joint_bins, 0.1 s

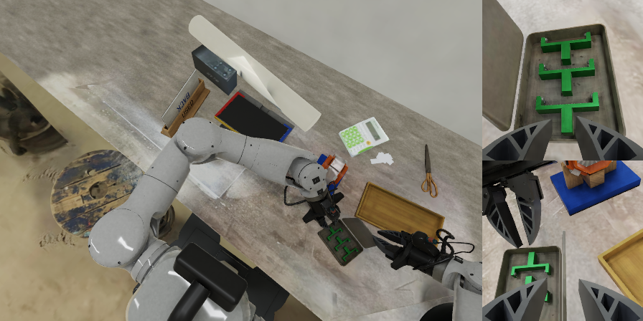R joints 53 -31 -90 -77 85 -6 72, 404 -342 118, 11 72 -69, 91 -36 -22, 25. L joints 3 -81 14 -78 -53 17 -40, 375 -214 46, -14 -66 -73, -92 36 -15, 27. Camera 119 -26 954, 28 20 -94, 57 -82 0

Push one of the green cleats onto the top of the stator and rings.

128 128 128 128 128 128 128 73 130 126 129 130 129 127 130 75
